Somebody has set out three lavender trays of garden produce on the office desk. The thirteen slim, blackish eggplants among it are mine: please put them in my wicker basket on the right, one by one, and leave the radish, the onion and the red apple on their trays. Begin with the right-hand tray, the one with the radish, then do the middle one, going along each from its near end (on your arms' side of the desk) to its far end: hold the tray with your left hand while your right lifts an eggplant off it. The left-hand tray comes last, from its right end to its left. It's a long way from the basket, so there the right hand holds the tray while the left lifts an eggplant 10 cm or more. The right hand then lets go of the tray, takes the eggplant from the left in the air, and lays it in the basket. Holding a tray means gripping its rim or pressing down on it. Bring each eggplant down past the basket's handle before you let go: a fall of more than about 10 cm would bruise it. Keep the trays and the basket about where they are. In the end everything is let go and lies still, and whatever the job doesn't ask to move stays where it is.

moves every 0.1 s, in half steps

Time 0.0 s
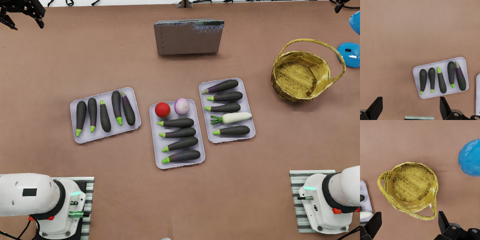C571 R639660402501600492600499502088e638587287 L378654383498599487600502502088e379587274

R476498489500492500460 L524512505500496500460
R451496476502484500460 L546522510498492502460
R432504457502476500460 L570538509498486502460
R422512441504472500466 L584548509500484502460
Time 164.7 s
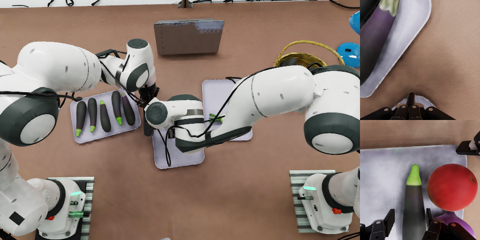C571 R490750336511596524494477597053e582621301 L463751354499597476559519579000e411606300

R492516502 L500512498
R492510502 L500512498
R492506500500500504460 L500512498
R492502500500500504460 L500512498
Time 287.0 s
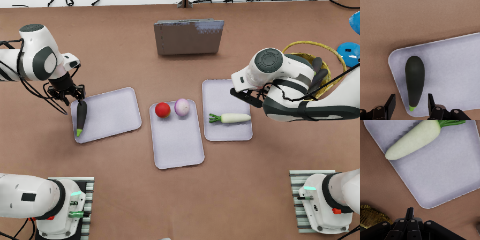C571 R569722363514596525413501548000e625587280 L385733351501596471600500504054e380589282

R393518480496504512500
R407516484496504510500
R405516482496504510500
R403518482496504510500
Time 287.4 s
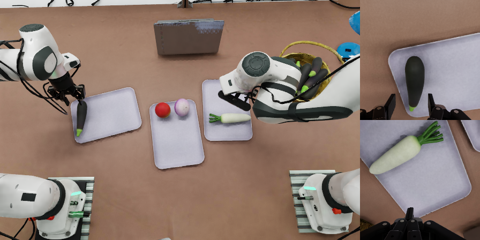C571 R558723361511596524413498548000e622588284 L385733351501596471600500504054e380589282

R393518482496502512500
R409516485496502510500
R407518484498502510500
R403518484498502510500
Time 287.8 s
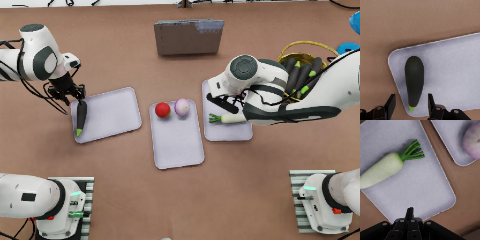C571 R545725358506597523413494548000e618590288 L385733351501596471600500504054e380589282

R393518482498502510500
R408516487498502508500
R406518488500502508500
R404518488500500508500
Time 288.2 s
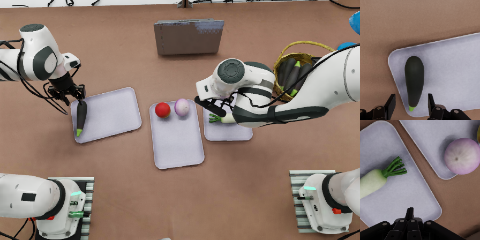C571 R533726355502597523413490548000e614593292 L385733351501596471600500504054e380589282

R394518486500500508500
R410516487500500508500
R406518486500502508500
R404518486500502508500
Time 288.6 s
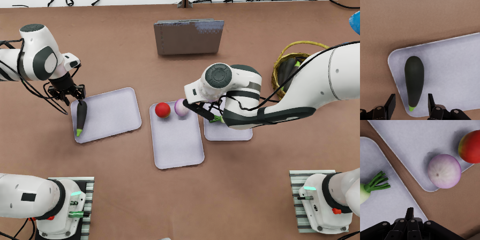C571 R521728353498597523413487547000e609596295 L385733351501596471600500504054e380589282

R395518484500502508500
R410516487500502508500
R408518487500502508500
R406520486500502508500
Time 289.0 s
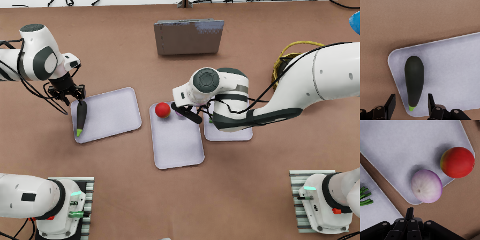C571 R509729351494597524413483547000e604600298 L385733351501596471600500504054e380589282

R397518484500500508500
R410518487500500506500
R406518486500502506500
R404520486500502506500
